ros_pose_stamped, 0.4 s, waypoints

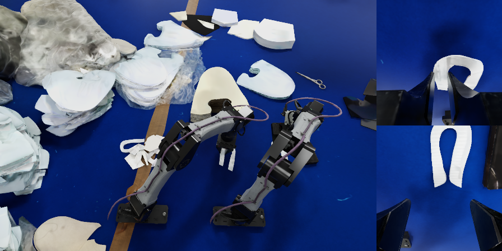R 267 -393 99, 23 1 -97, 0 -100 -1, 86. L 269 -139 54, 13 0 -99, -21 -98 -3, 19. Camera -186 -4 969, 54 2 -84, 3 -100 -1
right_pose: {position: {x: 0.2668, y: -0.3929, z: 0.0990}, orientation: {x: -0.994, y: 0.001, z: -0.114, w: 0.004}}
right_gripper: {position: 0.0863}
left_pose: {position: {x: 0.2691, y: -0.1386, z: 0.0540}, orientation: {x: -0.992, y: 0.109, z: -0.065, w: 0.009}}
left_gripper: {position: 0.0192}

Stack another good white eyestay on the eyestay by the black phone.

right_pose: {position: {x: 0.2667, y: -0.3928, z: 0.0990}, orientation: {x: -0.994, y: 0.002, z: -0.113, w: 0.004}}
right_gripper: {position: 0.0870}
left_pose: {position: {x: 0.2400, y: -0.1633, z: 0.0134}, orientation: {x: -0.999, y: 0.043, z: 0.003, w: 0.008}}
left_gripper: {position: 0.0000}
